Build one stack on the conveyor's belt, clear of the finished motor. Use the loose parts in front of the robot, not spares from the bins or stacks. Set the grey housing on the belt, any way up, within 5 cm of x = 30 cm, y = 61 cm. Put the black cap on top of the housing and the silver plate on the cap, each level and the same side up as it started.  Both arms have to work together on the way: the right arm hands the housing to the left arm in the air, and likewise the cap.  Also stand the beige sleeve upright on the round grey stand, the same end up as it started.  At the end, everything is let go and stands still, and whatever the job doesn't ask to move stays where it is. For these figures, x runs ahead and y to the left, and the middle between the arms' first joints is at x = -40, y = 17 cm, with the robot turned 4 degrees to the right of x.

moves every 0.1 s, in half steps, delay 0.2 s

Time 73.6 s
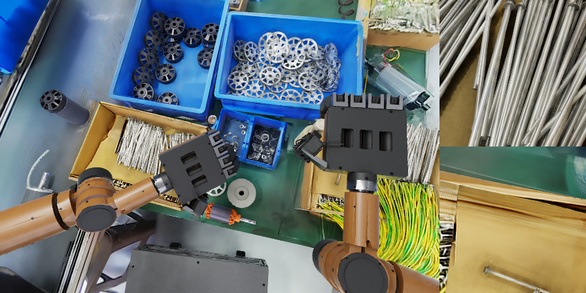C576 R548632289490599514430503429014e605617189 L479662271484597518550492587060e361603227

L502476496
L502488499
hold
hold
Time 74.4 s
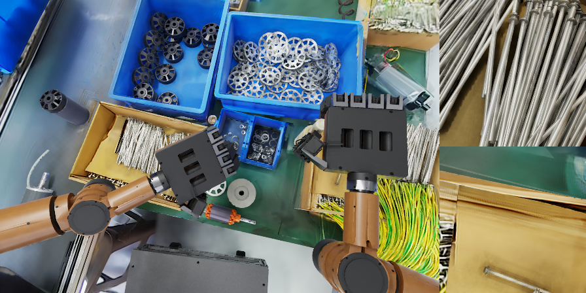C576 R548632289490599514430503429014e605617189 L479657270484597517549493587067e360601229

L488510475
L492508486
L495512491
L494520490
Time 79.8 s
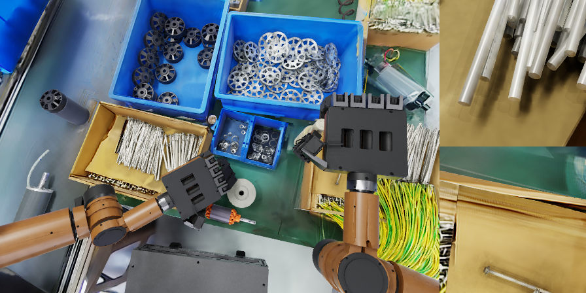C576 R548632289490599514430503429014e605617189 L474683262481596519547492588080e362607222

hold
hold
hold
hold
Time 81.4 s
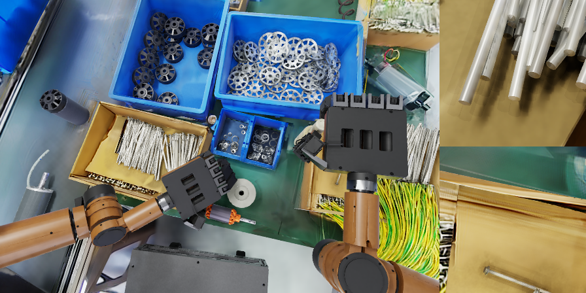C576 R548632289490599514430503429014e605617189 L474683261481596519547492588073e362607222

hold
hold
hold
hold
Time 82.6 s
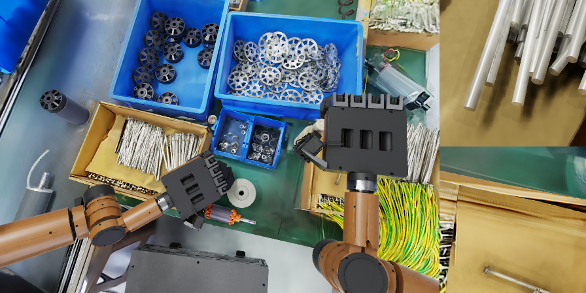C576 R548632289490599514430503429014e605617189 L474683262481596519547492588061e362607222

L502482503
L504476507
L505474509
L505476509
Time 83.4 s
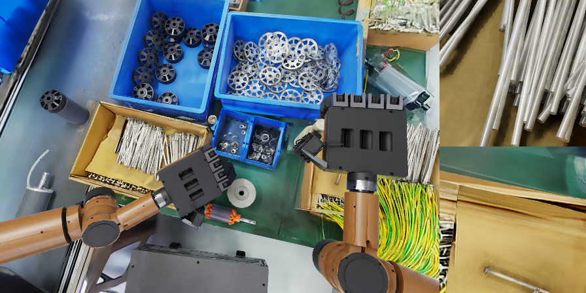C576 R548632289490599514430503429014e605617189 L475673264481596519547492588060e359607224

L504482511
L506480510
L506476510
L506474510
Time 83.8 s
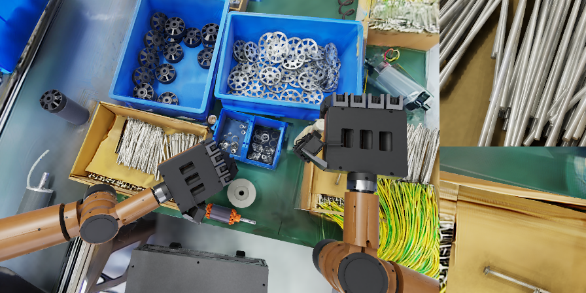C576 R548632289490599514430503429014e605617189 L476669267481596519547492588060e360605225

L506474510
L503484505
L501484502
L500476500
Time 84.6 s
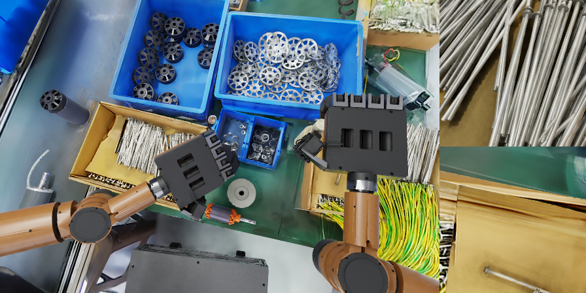C576 R548632289490599514430503429014e605617189 L478658269481596519547492588060e360601229

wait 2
L502500499e498502501
L506496494496502498500e499504498
L512488488494502494500e496508498
L515480486493502492500e496512493
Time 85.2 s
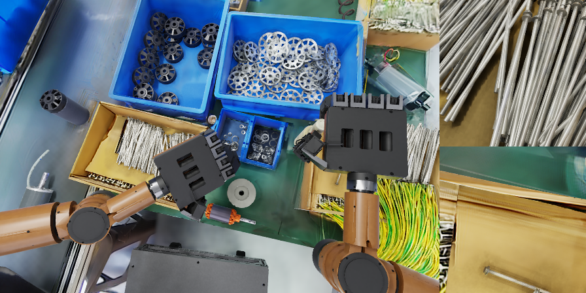C576 R548632289490599514430503429014e605617189 L478657269482597519547492588060e360600229

L520474483491504489500e497516490
L524468486489504485500e496520489
L523460491489504485500e496522486
L520452498491504484500e496524486
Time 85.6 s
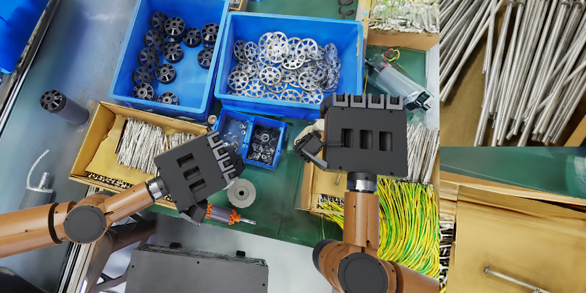C576 R548632289490599514430503429014e605617189 L482652266489599513549494587060e359603228

L513446506492502482500e494524485
L506442518492500482500e493526483
L496440533493498481500e494528482
L486438543495496480500e492528482
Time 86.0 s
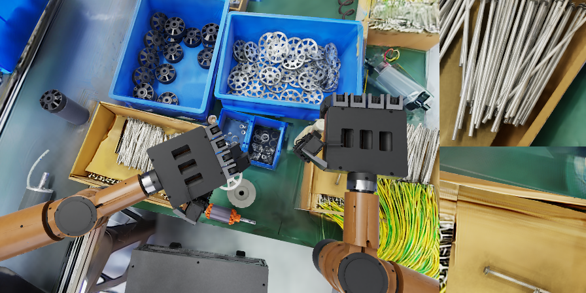C576 R548632289490599514430503429014e605617189 L486642265500600507551494586060e359607225

L470440559497494483500e489526485
L454444571498492485500e489526485
L432456591506488490500e486528485
L419464591504486491500e485526483
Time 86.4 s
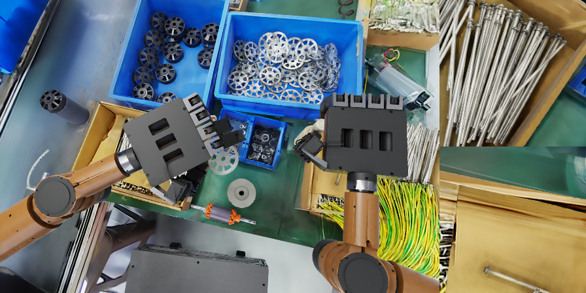C576 R548632289490599514430503429014e605617189 L482627276516599504547489587060e357613221

L402474597503484494500e484526484
L383486601506482499500e482526485
L371500596506478503500e482524485
L357512593504476507500e479524484
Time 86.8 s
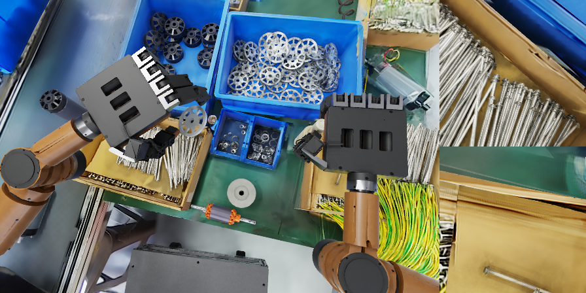C576 R548632289490599514430503429014e605617189 L463620296520597510537483591060e354619218

L343522587503476510500e477522488
L332530577503476512500e474522487
L328536566500476516500e474520487
L323542555499474519500e474518487
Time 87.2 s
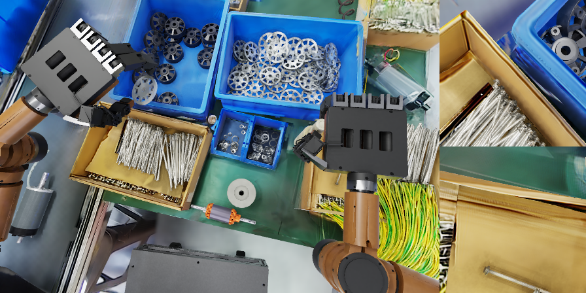C576 R548632289490599514430503429014e605617189 L431623316512598516522481596060e349624215

L324544540498474517500e473518486
L330544526496476516500e474516487
L332542515493478520500e473514490
L345540505492478518500e474512492
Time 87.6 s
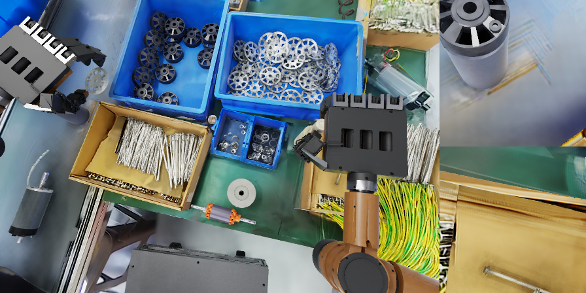C576 R548632289490599514430503429014e605617189 L398630325498599517509484598060e344628212

L358536499493480516500e477512488
L375532492495482515500e481510491
L393524488494484513500e483508491
L416520487493488509500e485506495
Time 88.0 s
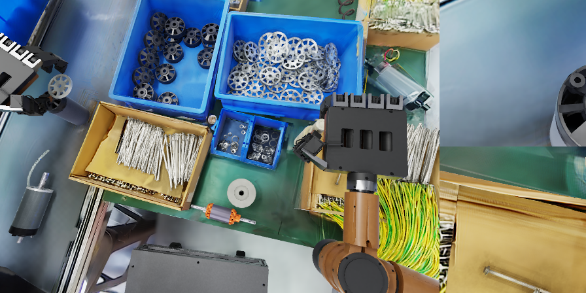C576 R548632289490599514430503429014e605617189 L361640327481598509493489599060e338630210

L441514490497492506500e490504494
L466508494498494504500e494502497
L487504498e497500499
hold
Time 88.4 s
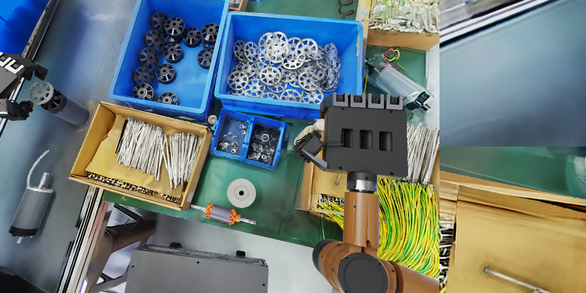C576 R548632289490599514430503429014e605617189 L345643324474597504486492599060e336632209

hold
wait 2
L499508498
L499514498
L499516498
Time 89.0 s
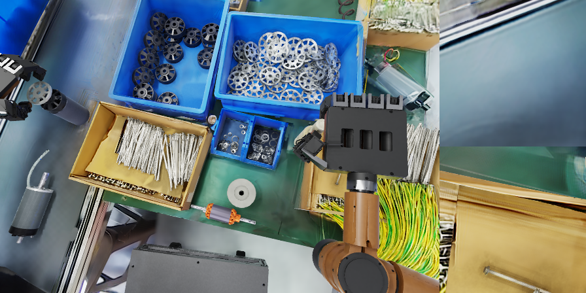C576 R548632289490599514430503429014e605617189 L344644324474596503485493599060e335632209

L499512498
L500512500
L500512500e484504493
L502510499e484504493
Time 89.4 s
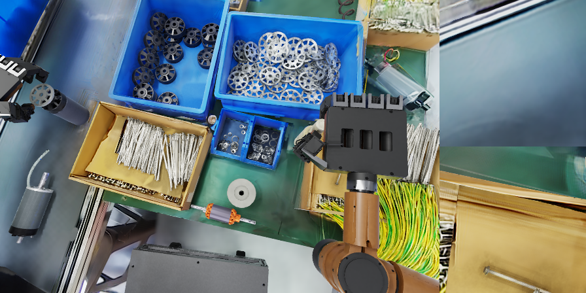C576 R548632289490599514430503429014e605617189 L344647324474596503485493599060e335632207

L499510498
L500510500
L500508500
L500506500
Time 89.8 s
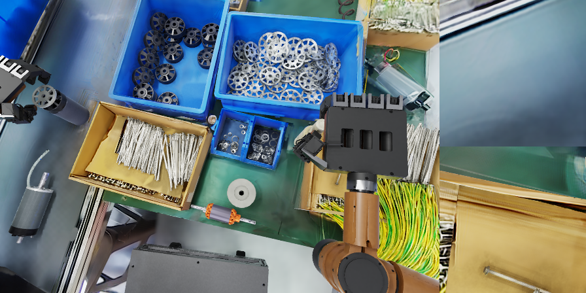C576 R548632289490599514430503429014e605617189 L344649324474596503485493599060e333633206

L500506500
L500506500
L500504500
L500504500
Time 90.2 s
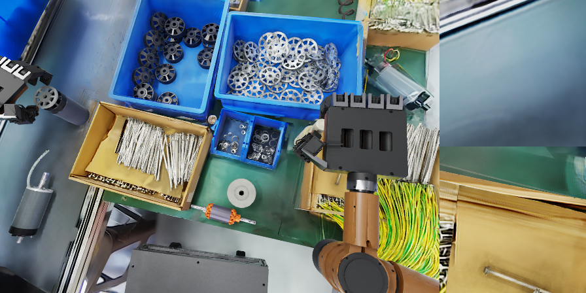C576 R548632289490599514430503429014e605617189 L344650324474596503485493599060e333633206

L500506500
L502506499
L502504499
L500504500
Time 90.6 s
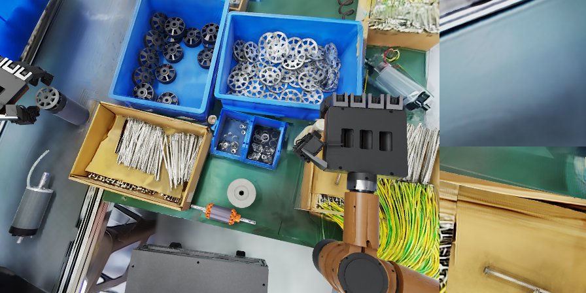C576 R548632289490599514430503429014e605617189 L344651324474596503485493599060e333633205

L500506500
L500506500
L500504500
L500504500
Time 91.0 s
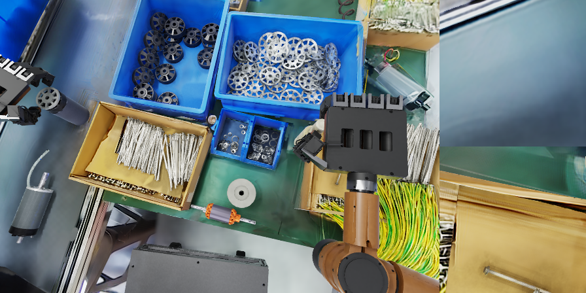C576 R548632289490599514430503429014e605617189 L344652324474596503485493599060e334634205

hold
hold
hold
hold
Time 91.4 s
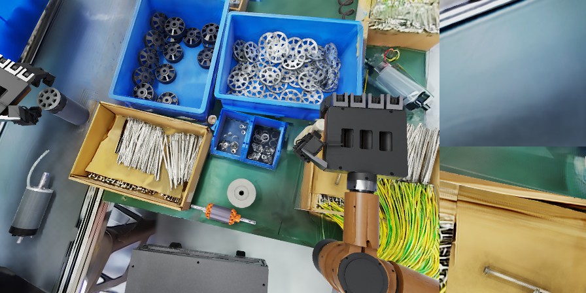C576 R548632289490599514430503429014e604617189 L344653324474597503485493599060e334634205

hold
R485498495501498502500e495498503
R446494478502494503500e485494514
R402494455502486503500e470490524
R372494431504480502500e463486531
R366500414503476501500e456480535
R373508403502474499500e453478534
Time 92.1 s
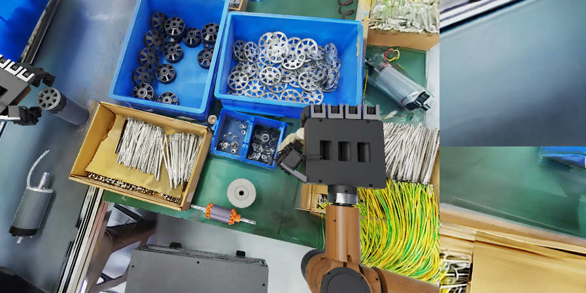C576 R533631281487598515435503424014e600615193 L344653324474597503485493599060e334634205

R394514402503478498500e454478532
R422516414502482496500e458480527
R445516430501484495500e467484519
R471510459501490497500e483492510
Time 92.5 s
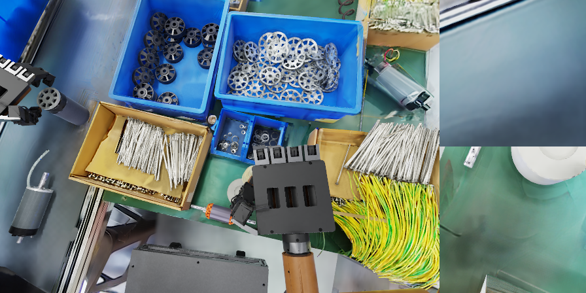C576 R508633261485598514448504415014e591611199 L344653324474597503485493599060e334634205

R491504484e493496504
hold
hold
hold
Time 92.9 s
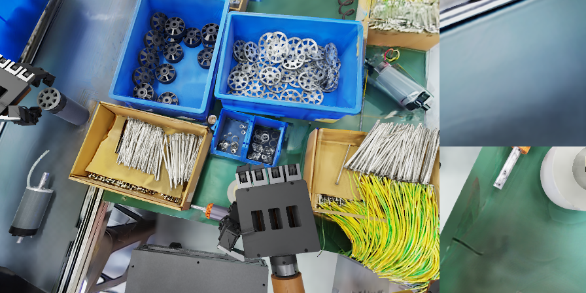C576 R503635254486598514453506412014e587609202 L344653324474597503485493599060e334634205

hold
R500512500 L501502497500502500525
R503522501 L499502494500500500525
R503518501 L498488497500500500508
R503512501 L499478498
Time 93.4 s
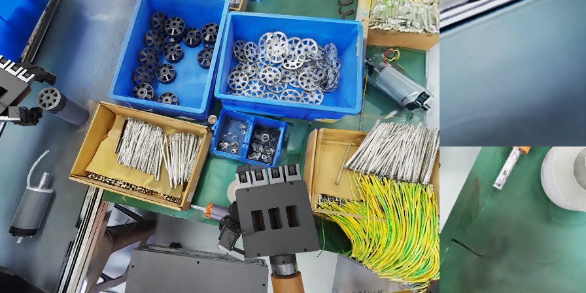C576 R503637254485598514453505412014e587610201 L344653324474597503485493599080e333634205

R500510500e502514487 L500476500
R500508500e501516486 L500478500
R500508500 L500478500
R500508500 L500480500
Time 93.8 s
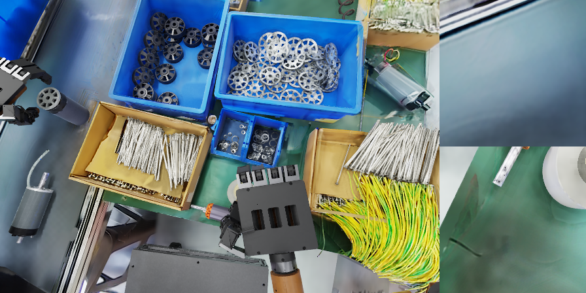C576 R503639254486598514453506412014e588611200 L344649323474597503486493599085e333633206

R500506500 L500486500
R500504500 L499488498
R500504500 L499488498
R500506500 L500488500
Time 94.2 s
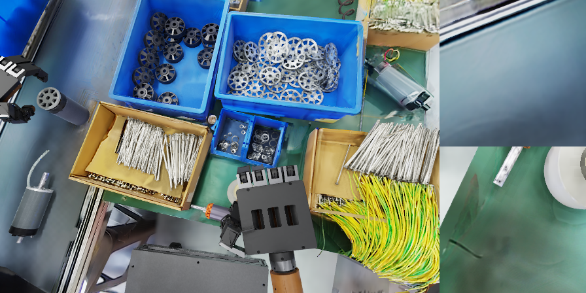C576 R503641254486598514453505412014e588612199 L344645323474597503486493599085e333633207

R500504500e500510488 L500488500
R500504500e500512488 L500488500e486498504
R501504497 L500490500e485498502
R500504500 L500492500
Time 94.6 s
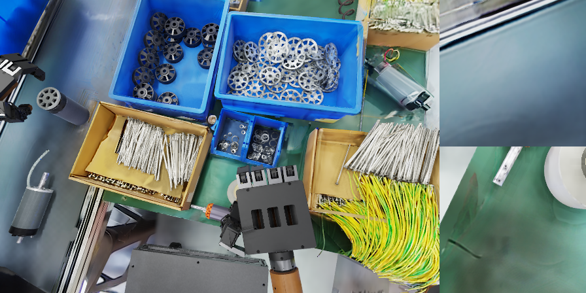C576 R503641254486598514453506412014e589613198 L344643323474597503485493599085e332632208

L500494500
R500502500 L500494500
L500494500
R500502500 L500494500
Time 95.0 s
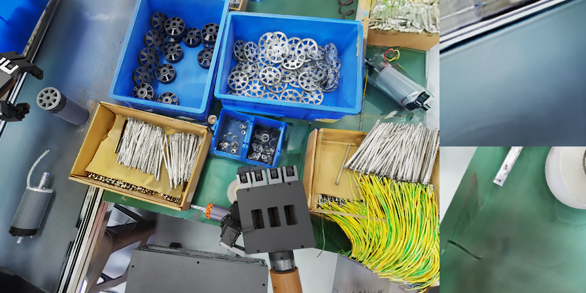C576 R503642254486598514453506412014e589614197 L344641323474597503486493599085e331632208

L499494498
R500502500 L499494498
R500502500e499508491 L500496500
R500502500e499510491 L500496500
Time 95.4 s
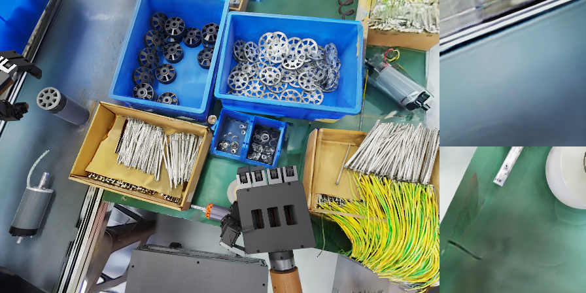C576 R503642254486598514453506412014e589614197 L344640323474597503486493599085e331632209

R500504500 L500494500
R500502500 L500494500e487500501
R500502500 L500496500e486500499
R500504500 L500496500
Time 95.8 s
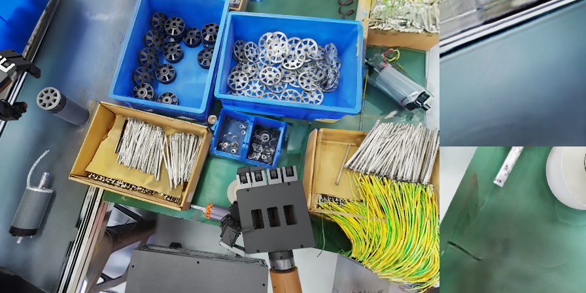C576 R503643254486598514453505412014e589615196 L344639323474597503485493599085e330631209

L500494500
hold
hold
hold
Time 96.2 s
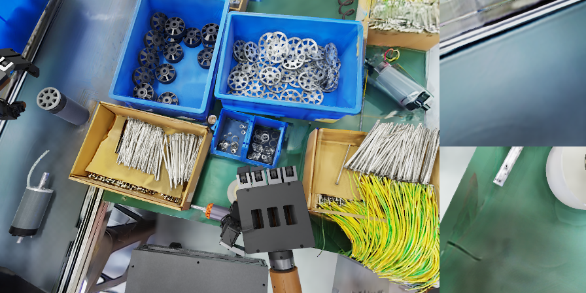C576 R503643254486598514453506412014e589615196 L344638323474597503486493599085e329631210

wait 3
R500502500500500500537
R500502500500500500537
R500500500500500500512
hold
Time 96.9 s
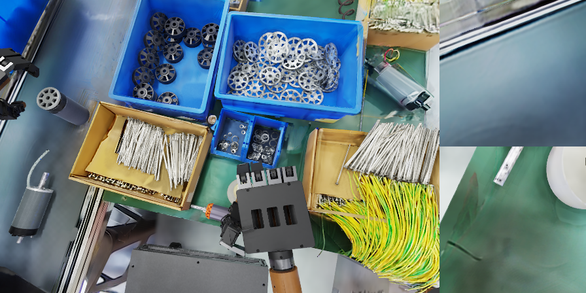C576 R503643254486598514453506412044e589615196 L344638323474597504486493599085e329631210

hold
hold
R500488500
R500476500
R500472500
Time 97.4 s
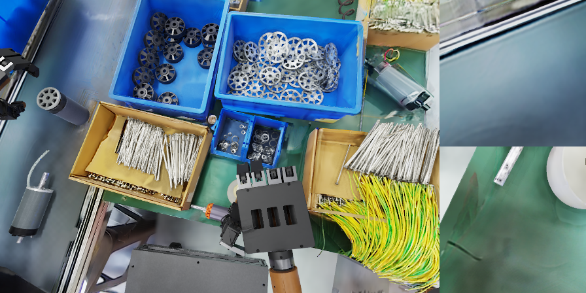C576 R503643254486598514453506412050e589615196 L344638323474597504486493599085e329631210

R500472500
R500472500
R500472500
R500472500
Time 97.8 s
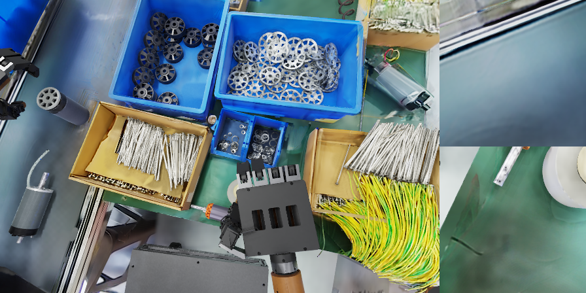C576 R503637254486598514453506412050e589614197 L344638323474597504486493599085e329631210

R498472501e494506494
R498472501e493508492
R499472498
R499484498
